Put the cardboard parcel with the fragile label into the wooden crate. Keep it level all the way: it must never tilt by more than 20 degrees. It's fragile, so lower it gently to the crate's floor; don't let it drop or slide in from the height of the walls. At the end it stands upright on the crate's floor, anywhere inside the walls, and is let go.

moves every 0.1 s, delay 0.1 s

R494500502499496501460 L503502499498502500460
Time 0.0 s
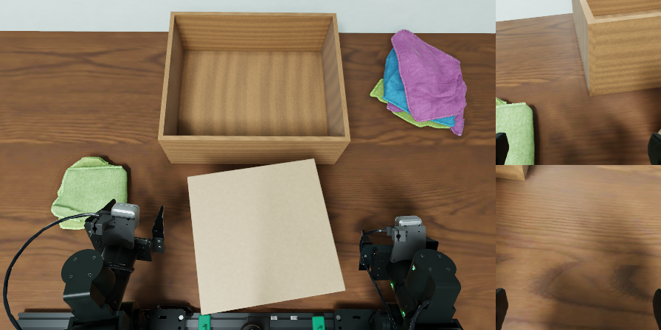C569 R576675279506562578599488502091 L451664290509536593599507488091

R489499505497492503460 L507504497496505501460
R481500509496486505460 L513507494494509501460
R473499510495480507460 L518506492492513501460
R468498510497476509460 L522503491493515501460
R466497510498474511471 L524498491494517500470
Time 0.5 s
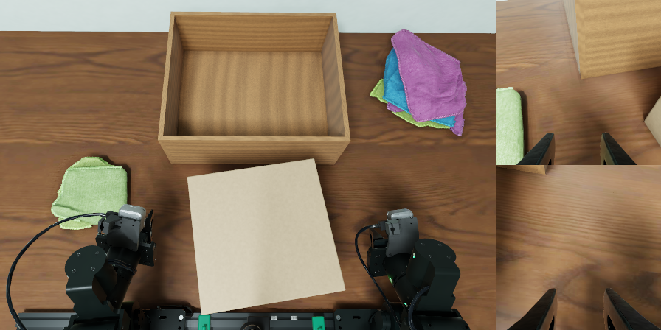C569 R571677281494567574599493513020 L453669288514545588598506481020

R465496508501474512490 L524495491495517500489
R464498505501473513500 L523495490495517499500
R465498502503473514500 L524495488495518499500
R466501499502474515500 L524494488495518499500
R466497496505474516500 L524492487496518498500
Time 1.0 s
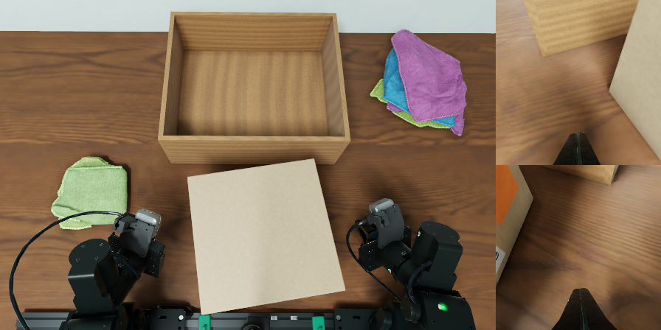C569 R561678284465566566591508540000 L460673283529557577593502463000

R467493494507475516500 L524490486497518497500
R470482494512476515500 L524486485499518497500
R472475495515476514500 L524483485501518497500
R477470497516480511500 L521481487503516497500
R482471497515483508500 L517481490504513497500
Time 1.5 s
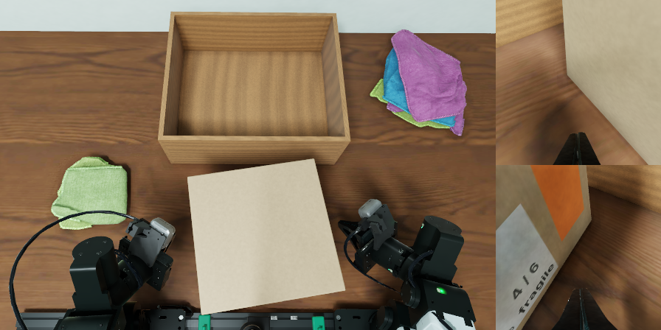C569 R552675283438553558575517564000 L468674276544562565584496446000

R487471499514487506500 L514481492505511497500
R490472501513490504500 L512481493505509498500
R493474502512492503500 L510482495505508498500
R495475503511494503500 L509483497505507498500
R496475503510494503500 L508484497505506498500
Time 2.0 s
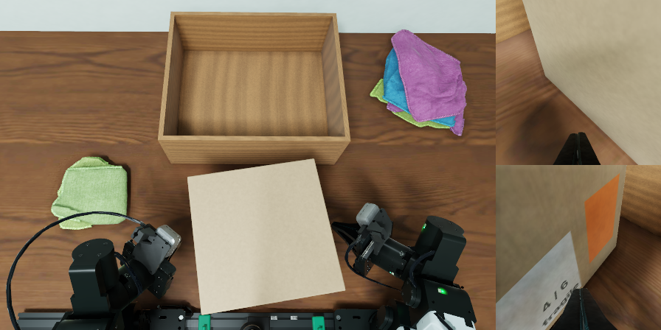C569 R548671281428542555565513575000 L471672273551562560579495439000

R496475503510494502500 L508484496505506497500
R496475503510494502500 L508484496505506497500
R496476503510495502500 L509483496505506497500
R498479503508496502500 L507484498505504498500
R499482504506497501500 L505485499504503498500
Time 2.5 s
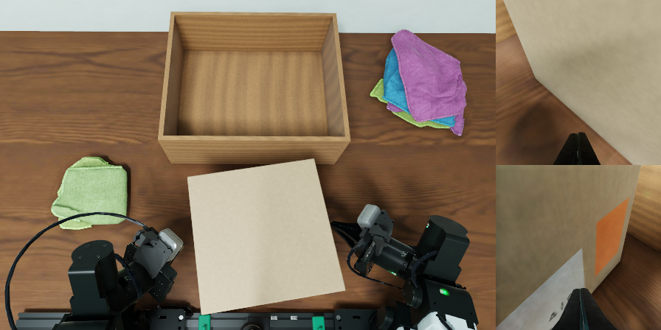C569 R547667281425538554561510579000 L472671272554561559576495435000

R499484504505498501500 L504486500504503498500
R499485504505498501500 L504487500503502498500
R499486504504498501500 L504488500503502498500
R499486504504498501500 L504488500503502498500
R500489503504499501500 L503490500502501499500
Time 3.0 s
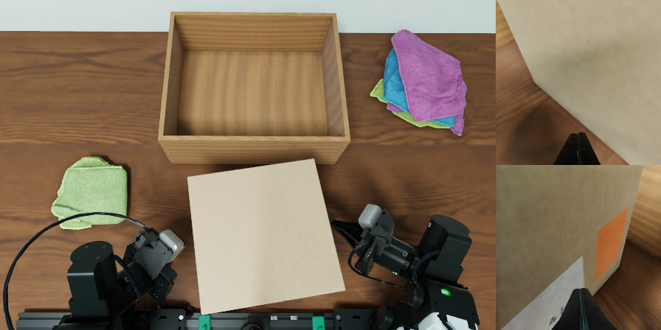C569 R547665281424536554560507580000 L473669271555559559575496434000

R500494501 L502494500
R500497501 L501497500
R501498501
R501498501
hold
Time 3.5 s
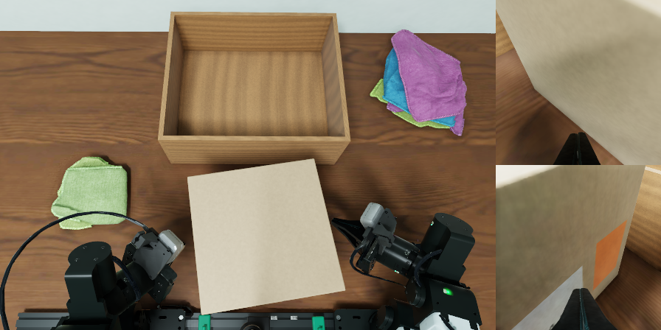C569 R547663281423534554559506580000 L473667272556558559574497433000

hold
hold
hold
hold
R495496499501497500500 L506494500503504498500
R489491497503493501500 L512487499506508497500
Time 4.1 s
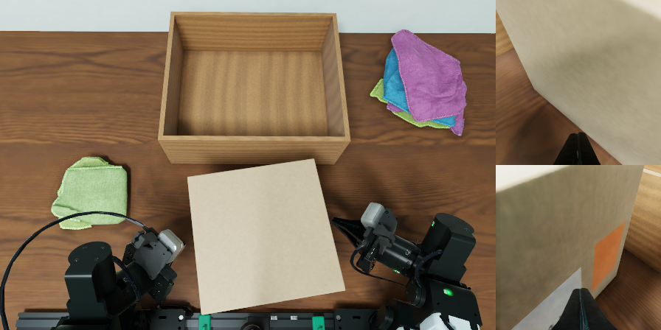C569 R547663282423533554559506580000 L474667271556558559574496433000

R486489495504491501500 L516482498508510495500
R483489493504490502500 L518481497509511495500
R484490492503491502500 L516482497508510495500
R485490492502491502500 L514484496507509495500
R488493493501493502500 L511487496505507495500
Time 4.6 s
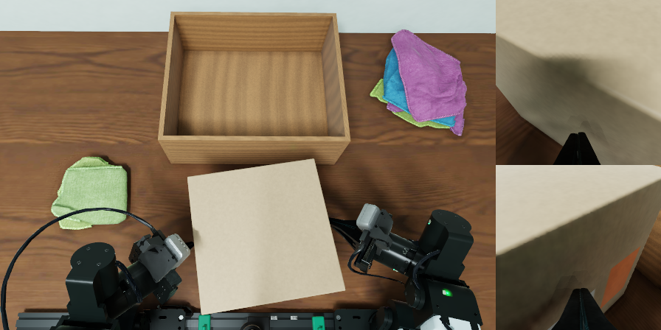C569 R543659280418530549552500586000 L479661271566550556565500424000

R490494493501494502500 L509490496503506496500
R492497494500495502500 L508491496503505497500
R493498494499495502500 L508491496503505497500
R493499495499496502500 L507492496503505497500
R493499495499496502500 L507492496503505496500
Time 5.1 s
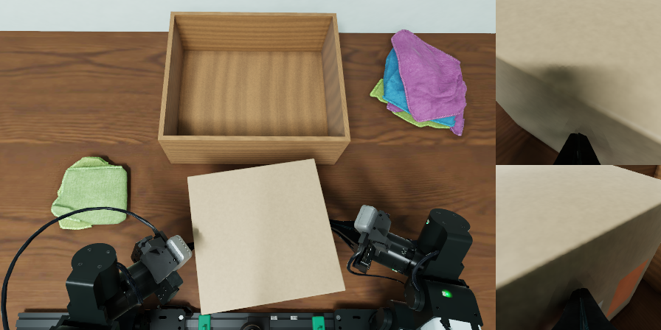C569 R541657280416528547549499587000 L481660271568548556563500423000

R494499495499496502500 L507492496503505496500
R494499494499496502500 L507492496503505496500
R491497491499493504500 L510490493502507495500
R489495488499491506500 L512489491502510494500
R485492482499487509500 L517486487502513491500
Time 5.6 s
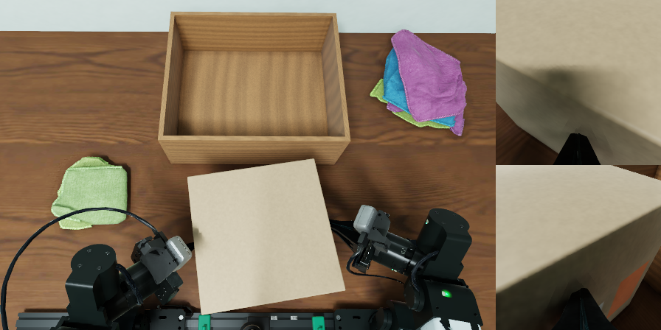C569 R541657280416528547548499588000 L481660271568547556563501423000

R481488475499483512500 L521483482502517489500
R479482473501480513500 L523477480504519488500
R477476471503478514500 L525471479506521487500
R477469470505476515500 L526465478508522487500
R476463468507474516500 L527458477511523486500
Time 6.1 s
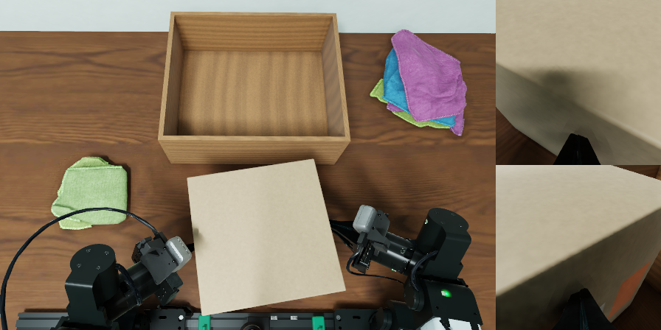C569 R541657280416528546548499588000 L481660270569547555563500422000

R476455468507476516500 L527449476512523485500
R476448467508479516500 L527440475513522483500
R476436467509481516500 L526428476515521481500
R475442466508479515500 L525436476513521482500
R474439466508478515500 L525434477512520483500
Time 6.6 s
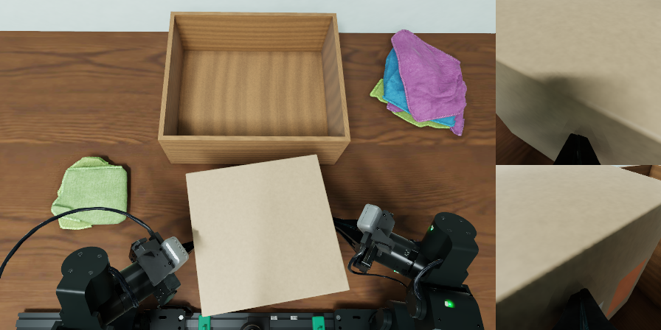C569 R541651280418525551552497585000 L481652271571541558563502422000

R474435467509478515500 L524433478511520483500
R475429467509479515500 L524428480511520483500
R475438464509477513500 L524441478509520485500
R475439465509477512500 L523445480508520486500
R474438467510477511500 L522445483507520487500
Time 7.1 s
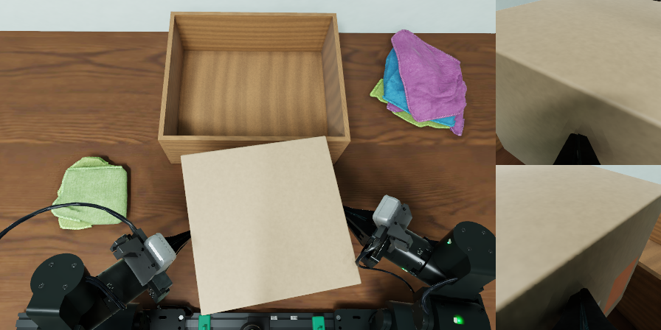C569 R541638283420515559559497581000 L482636272573528562564505423000

R474431471511476511500 L521439487508520488500
R473441467510474508500 L520450484507519490500
R473444468509474507500 L520452485506519491500
R473447471510473506500 L519455491505519491500
R473440476512473506500 L519451499506519492500
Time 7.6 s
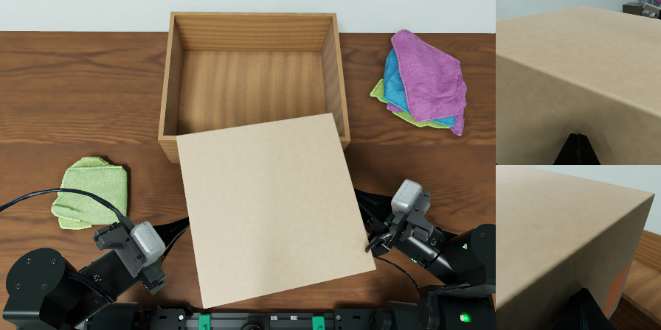C569 R542625288422505563563499578000 L484622276577518562562504422000

R472441479512472504500 L518457505506519492500
R472446481513471503500 L517465510505518493500
R471455484513470502500 L517479514502518493500
R471464484511469500500 L516489516500517494500
R471472488509468498500 L517492519501518495500
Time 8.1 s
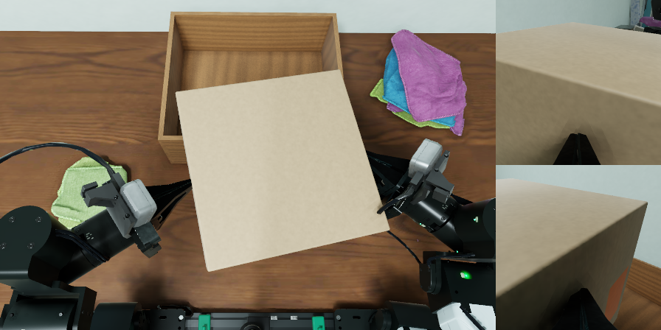C569 R543614300423494563563499578000 L485611287581508557557505418000

R472476492509468497500 L518494522501518496500
R471477481510469496500 L517495511501517497500
R470479482509469495500 L517489510503516497500
R469477485510469494500 L517479514507517497500
R469476485510470494500 L518475510508516497500
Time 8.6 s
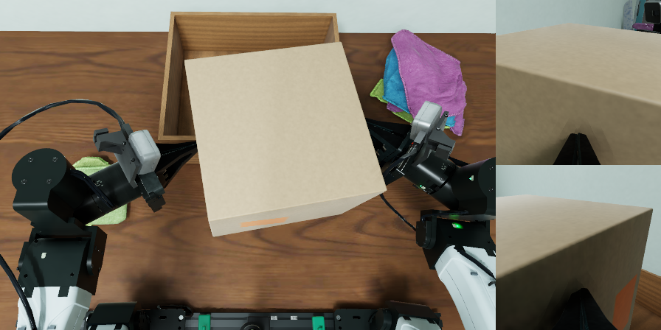C569 R545613312420491559559502581000 L486613302585506552552502414000

R469479487510470494500 L519479512506517497500
R469480487510470494500 L520481512506516497500
R469481488509471494500 L521482512506516498500
R468483484508472494500 L520484508505515498500
R468482481508474494500 L521483503506515498500
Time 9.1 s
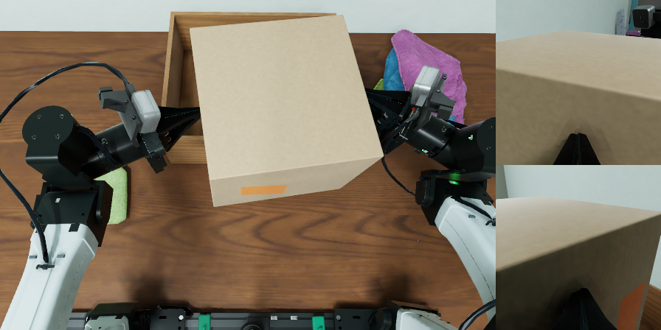C569 R546613324415489552552501586000 L487612315589501546546503411000

R467481479508475494500 L521481500506514498500
R467481477508476494500 L521481497506513499500
R467482475509477494500 L521481495506513499500
R467482474509478494500 L521481494506512499500
R467482474509478494500 L522481494506511499500
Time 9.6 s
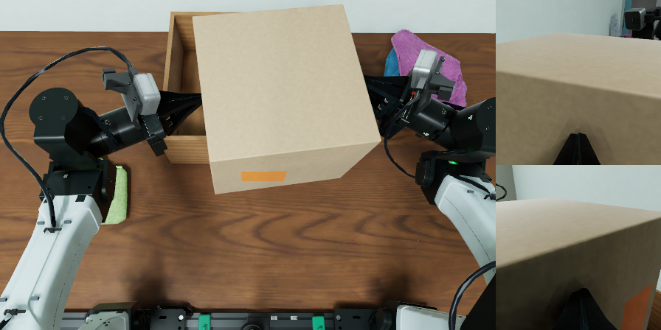C569 R546613329413490548548502588000 L487612321591499542542502409000

R467482475509478495500 L522481495506511500500
R467482476509479495500 L522481496506511500500
R466483474508479495500 L522481494507510500500
R466482472508480495500 L521482491507509500500
R466482470509480495500 L521481489507509500500
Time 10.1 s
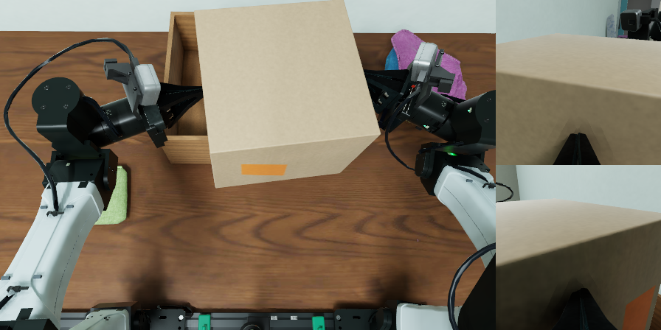C569 R547613331412490546546501589000 L488613324592499540540501408000

R466482470509480495500 L521481488507509500500
R466482470508481494500 L521481488507509500500
R466482470508481494500 L521482489506509500500
R466481469510481494500 L521482489506508500500
R466479468512482495500 L521482489507508500500
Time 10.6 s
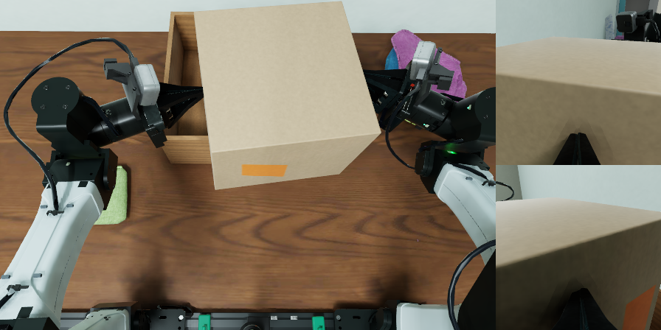C569 R546613331411491545545504589000 L488612323592499539539502408000

R466479469512482495500 L521482490507508500500
R466480469511482495500 L521482490506508500500
R466482469509482495500 L521483490506507500500
R466482469509482495500 L521483490506507500500
R466482475509481495500 L522483496506508499500
R467482480509481495500 L522483501506509499500
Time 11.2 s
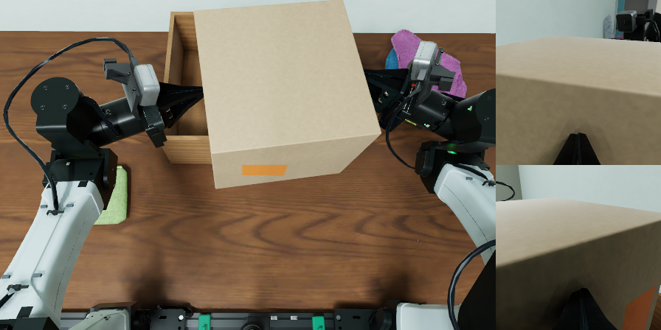C569 R547613331411490545545502589000 L488612323592498538538503408000

R467482489509481496500 L523484511505509498500
R467482495509481496500 L524485518505509498500
R467481503508481497500 L526485526505510497500
R467480508507482498500 L528485531504510497500
R466480501506484498500 L528484520503508497500
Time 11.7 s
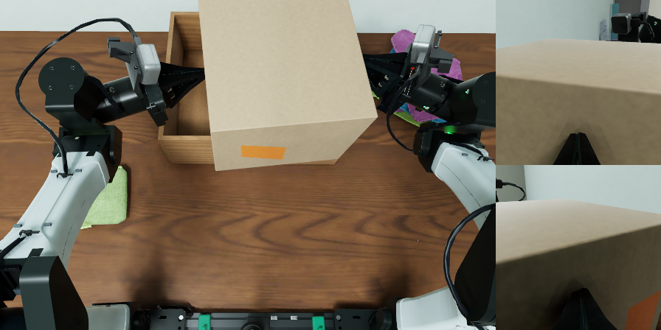C569 R547612340409489540541499591000 L488612334594495533533505406000

R466480503505485499500 L531483520502508497500
R465476508507486500500 L533479524504508496500
R465476506507487500500 L534478521505507497500
R464478507505489501500 L536481520503507497500
R462476506505489501500 L537480518503507497500
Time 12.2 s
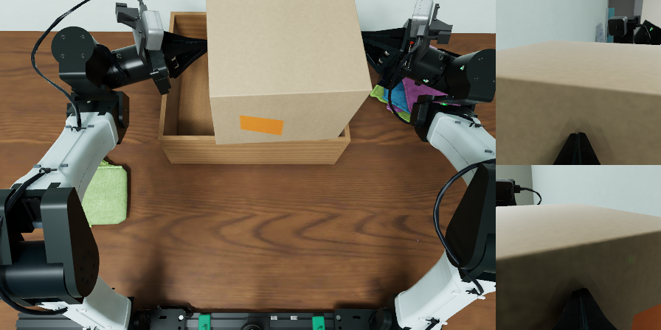C569 R549613350407488535536499593000 L489613347596493528528503404000

R462473507507490501500 L538478518504506497500
R461473504507491501500 L539479514503505497500
R460473501507491501500 L539479510503505497500
R459473499507491501500 L539478507503505497500
R458474497506492501500 L540479504503505497500
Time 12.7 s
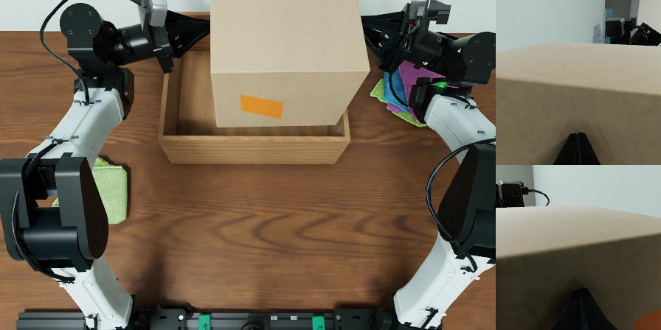C569 R550612358407487534534501594000 L490613357597493525525502403000

R458474495506492501500 L540480501503504497500
R458473494507492501500 L541480500503504497500
R458472494508492501500 L542479500504504497500
R457472495508493501500 L542478500504504497500
R457473494507493501500 L542479499504504498500
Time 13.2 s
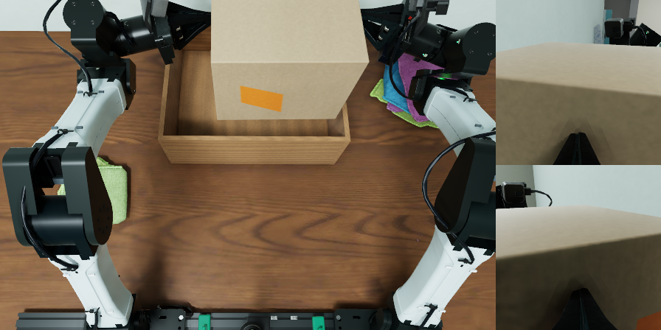C569 R550612361407488533533502594000 L490613361597493524524501403000

R456473491508493501500 L542479496504504498500
R456473489509492501500 L542478493506504498500
R456472488510492501500 L541478492507504498500
R456473487510492501500 L541478491507504498500
R456473487509493501500 L542478491507504498500
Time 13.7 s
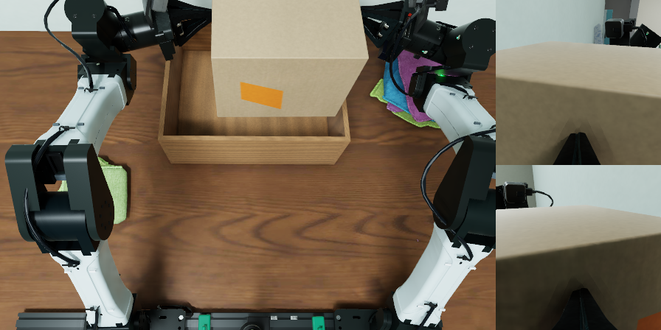C569 R550613363406488533533503594000 L490613362597493524524498403000

R456472487508493501500 L541479491507504498500
R456472487508493501500 L541478491507503497500
R456472486509493501500 L541479491507503497500
R456472486509493501500 L541479491506503498500
R456472486509493501500 L541480492505504498500
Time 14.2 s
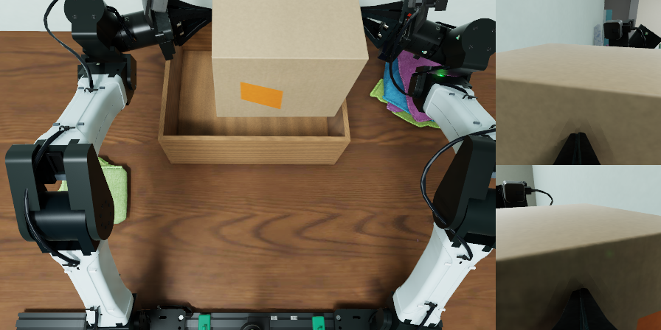C569 R550613363406488533533504594000 L490613362597493524524499403000

R456471486509493501500 L542479491506504498500
R456472486509493501500 L542478491507503497500
R456472486509493501500 L541478491507503497500
R455482485508492501500 L541489491506503498500
R454492485508492501500 L541501491503503498500
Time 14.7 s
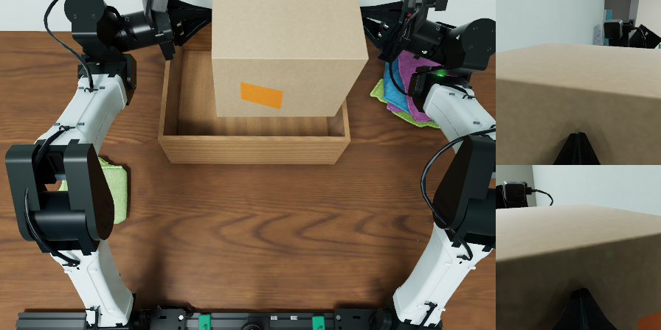C569 R550613363406488533533504594000 L490613362597493524524499403000

R453504485506493501500 L540513492502503498500
R452516486503493501500 L539525493500503499500
R450524487502493501500 L539532494
R448524488505493500500 L538533494501502500500
R447523488506494500500 L538533494502501501500
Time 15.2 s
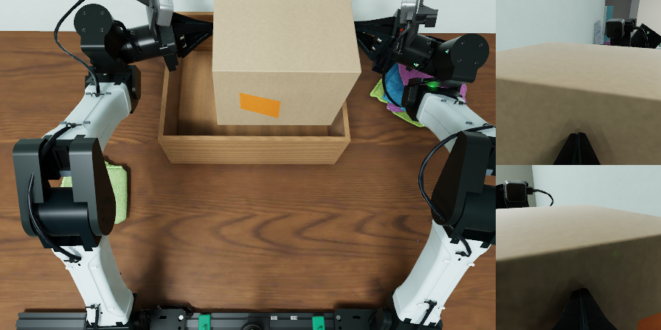C569 R550622362407489534533504594000 L490623362597494524524497403000

R446522487506494499500 L538532494502500502500
R447522487506495498500 L539531494503500503500
R447524488506495497500 L540532494504500504500
R448524486506493496500 L541531491505502505500
R448525484506492495500 L543530488505504506500
